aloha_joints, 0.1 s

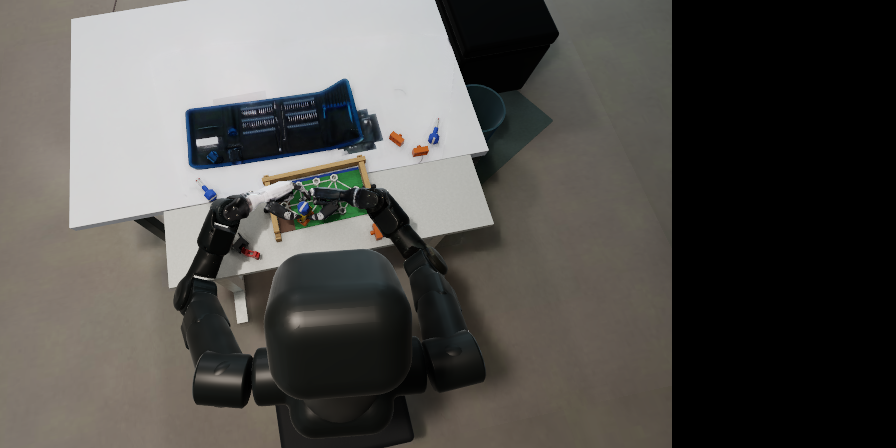R joints -41 -9 29 32 -7 -4 44, 424 64 48, -53 79 -31, 82 57 7, 15, tips -33 90 167, -36 131 177, -33 94 115, -52 95 113, -70 99 108. L joints -35 29 -21 4 6 7 -50, 424 66 103, -40 -74 -54, 88 -48 2, 50, tips 3 84 165, 5 153 179, 14 99 112, 32 102 111, 50 107 111. Camera 25 -5 1151, 31 -2 -95, -8 -100 -1
[-0.617, 0.503, -0.365, 0.076, 0.104, 0.129, -0.869, 0.58, 0.003, 0.084, 0.165, 0.005, 0.153, 0.179, 0.014, 0.099, 0.112, 0.032, 0.102, 0.111, 0.050, 0.107, 0.111, -0.718, -0.159, 0.504, 0.553, -0.123, -0.066, 0.767, 0.18, -0.033, 0.090, 0.167, -0.036, 0.131, 0.177, -0.033, 0.094, 0.115, -0.052, 0.095, 0.113, -0.070, 0.099, 0.108]

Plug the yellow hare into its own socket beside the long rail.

[-0.580, 0.499, -0.355, -0.015, 0.141, 0.248, -0.820, 0.66, 0.003, 0.084, 0.165, 0.005, 0.153, 0.179, 0.014, 0.099, 0.112, 0.032, 0.102, 0.111, 0.050, 0.107, 0.111, -0.718, -0.159, 0.504, 0.553, -0.123, -0.066, 0.767, 0.00, -0.033, 0.090, 0.167, -0.036, 0.131, 0.177, -0.033, 0.094, 0.115, -0.052, 0.095, 0.113, -0.070, 0.099, 0.108]
